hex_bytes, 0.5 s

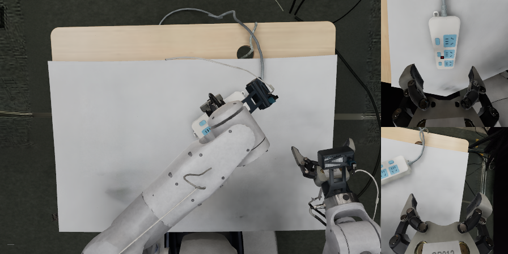R 317 802 -133, -12 61 78, 99 -2 16, 126. L 79 809 -80, 0 100 0, 59 0 -81, 112. Camera 901, -1 99 -12, 100 1 0

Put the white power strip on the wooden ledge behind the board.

800800800800800800000810826A8F7FD7F6821338
